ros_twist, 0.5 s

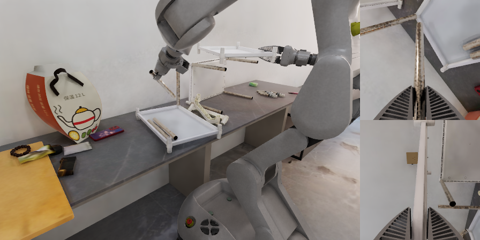R 366 -345 389, 94 32 9, 8 3 -100, 29. L 605 188 292, 82 -20 -54, -34 60 -73, 21. Camera -281 782 503, 70 -59 -39, -65 -76 0

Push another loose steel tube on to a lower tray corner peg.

right_twist: {linear: {x: 0.000, y: 0.000, z: 0.000}, angular: {x: 0.00, y: 0.00, z: 0.00}}
right_gripper: {position: 0.000}
left_twist: {linear: {x: 0.149, y: 0.000, z: 0.037}, angular: {x: 1.24, y: -0.27, z: -0.46}}
left_gripper: {position: 0.013}
